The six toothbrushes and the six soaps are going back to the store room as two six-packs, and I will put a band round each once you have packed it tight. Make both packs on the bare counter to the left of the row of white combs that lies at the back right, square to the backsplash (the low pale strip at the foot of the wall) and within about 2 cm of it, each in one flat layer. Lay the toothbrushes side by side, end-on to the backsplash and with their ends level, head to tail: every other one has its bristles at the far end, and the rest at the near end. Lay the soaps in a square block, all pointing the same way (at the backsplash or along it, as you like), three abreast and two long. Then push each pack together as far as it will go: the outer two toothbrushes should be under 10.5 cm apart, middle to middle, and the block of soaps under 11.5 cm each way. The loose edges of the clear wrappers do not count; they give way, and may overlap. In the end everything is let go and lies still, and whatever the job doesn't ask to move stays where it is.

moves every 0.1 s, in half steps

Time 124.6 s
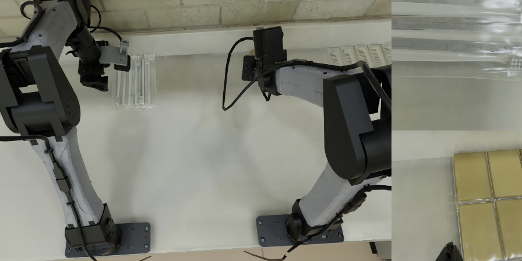C567 R546659366503574567600501494000 L435659357504600500507499400084

R550440497488488499540 L538434498504504458510
R550430497488486499540 L544426500506506452505
R546426494487482501540 L550422500507506450500
R539436491486482499540 L550432497506506452500
R533446489486482499528 L548440496503504455500
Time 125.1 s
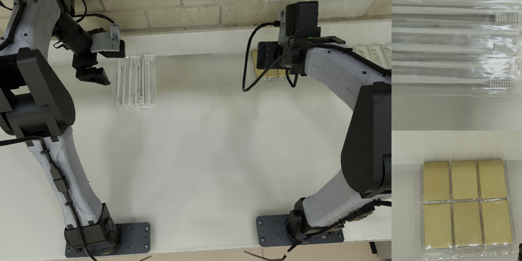C567 R558646365500580560600501499086 L441648356529596501507499400093

R518468489490486497512 L536456499505504466500
R506480492494490498500 L526470502504504478500
R498486499498492499500 L515484503503504485500
R500484507 L510486507504504491500
R501480513 L507488510506504492500
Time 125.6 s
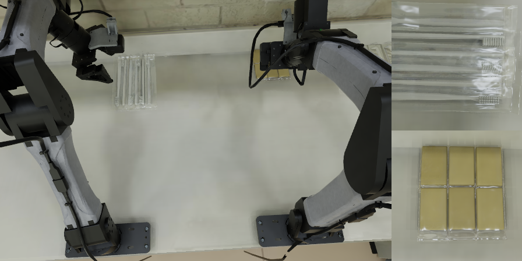C567 R559646362498583555600500504093 L444644355538593500506498400093

R502478514506498499500 L506490509506502492500
R502478514 L504496508505502494500
R505484511 L502500504
R504492505 L499502504
L499502504
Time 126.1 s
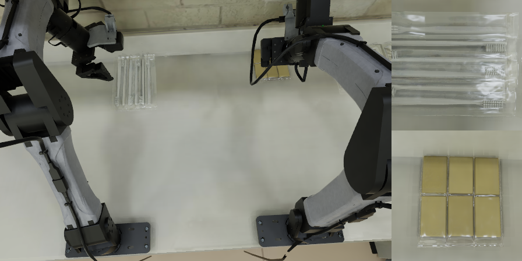C567 R560643364498582557600500505093 L445642356541591502505500400093

L500502503
L499506502
L500506500
L500506500
L500506500
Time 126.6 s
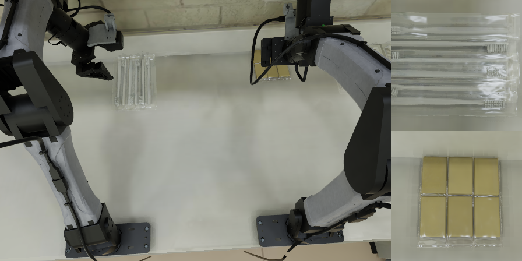C567 R560643364498582557600500505093 L445642356541591503505501400093

L500506500
L500506500
L500506500
L500506500
L500506500
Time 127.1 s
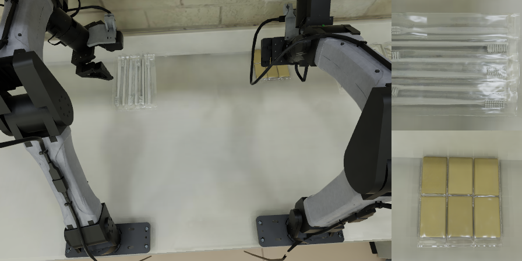C567 R560643364498582557600500505093 L445642356541591503505501400093

L500506500
L500506500
L500506500
L500506500
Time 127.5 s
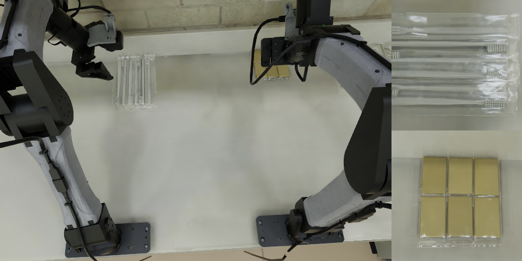C567 R560643364498582557600500505093 L445642356541591503505501400093

L500506500
L500506500
L500506500
done
